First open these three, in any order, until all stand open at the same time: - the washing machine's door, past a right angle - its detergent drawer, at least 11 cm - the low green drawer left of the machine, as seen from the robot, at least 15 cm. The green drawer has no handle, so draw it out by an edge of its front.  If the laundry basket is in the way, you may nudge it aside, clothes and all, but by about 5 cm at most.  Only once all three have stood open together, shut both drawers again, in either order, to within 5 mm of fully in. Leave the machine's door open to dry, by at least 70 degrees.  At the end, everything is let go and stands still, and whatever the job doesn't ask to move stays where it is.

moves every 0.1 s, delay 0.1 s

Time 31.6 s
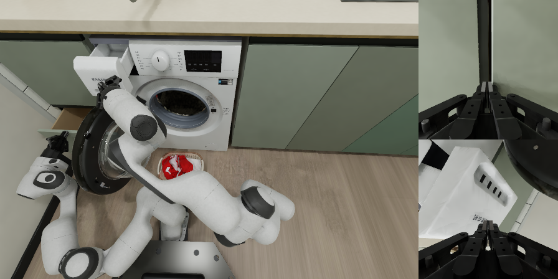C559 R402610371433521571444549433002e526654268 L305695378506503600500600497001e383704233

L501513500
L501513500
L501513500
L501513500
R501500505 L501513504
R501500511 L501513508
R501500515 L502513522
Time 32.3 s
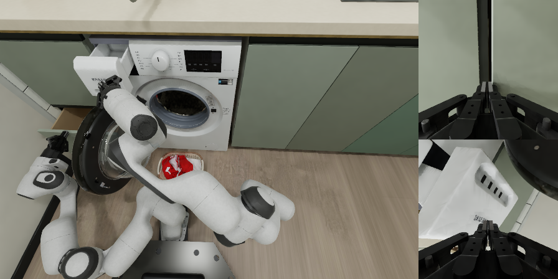C559 R403611372433521571444549433002e525653269 L305695378506504600500600496001e383703234

R499500514 L503513534
R499500516 L504513543
R499500519 L504513543
R499500522 L503513539
R499500527 L503513535
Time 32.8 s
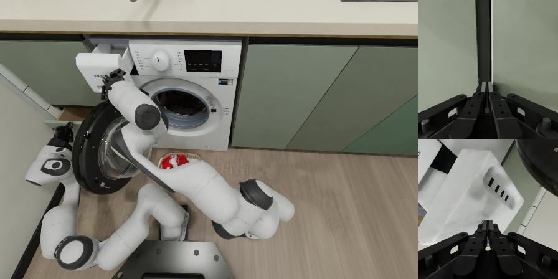C559 R404611381433521571444549433002e524652275 L306695394506504600500600497001e375702243

R500500532 L503513536
R500500533 L503513535
R500500532 L503513534
R500500532 L502513531
R499500525 L502514521
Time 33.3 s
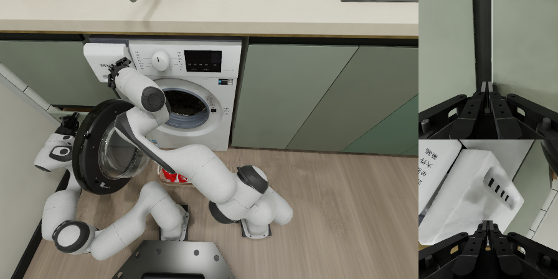C559 R405611399433521571444549433002e522651287 L307695413506504600500600496001e368701256

R498500519 L501514516
R498500515 L501514513
R499500514 L501514512
R500499511 L501514512
R499499505 L501514509
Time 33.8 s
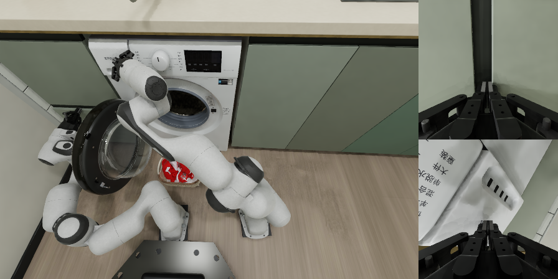C559 R405611407433521571444549433002e520651294 L308695418506504600500600496001e366701261

R499499503 L500514506
R500499503 L500509503
R500499502 L500505503
R501498500 L500500502
R501498498 L500495501
